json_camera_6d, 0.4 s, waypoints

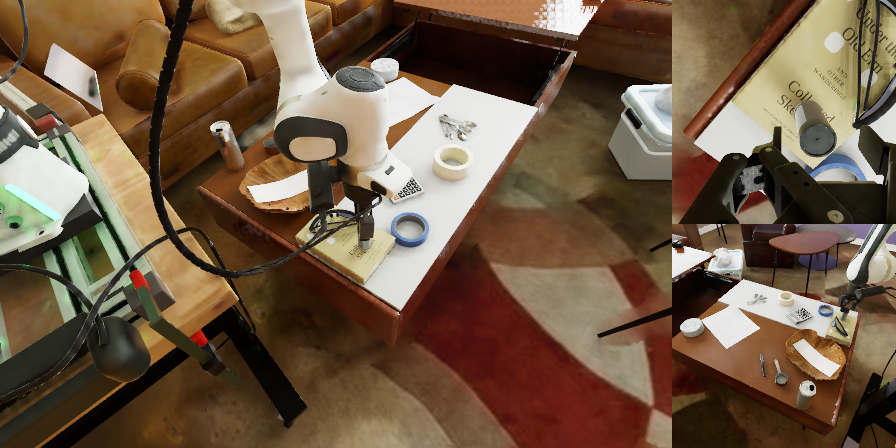R 57 3 740, 6 61 79, -8 -79 61, 67. Camera 699, -9 -61 -79
{"arm": {"position": [0.057, 0.003, 0.740], "rotation": [-0.995, 0.101, -0.006, -0.084, -0.786, 0.612], "gripper": 0.067}}

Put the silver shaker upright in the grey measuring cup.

{"arm": {"position": [0.065, 0.015, 0.755], "rotation": [-0.993, 0.120, 0.019, -0.083, -0.784, 0.615], "gripper": 0.068}}
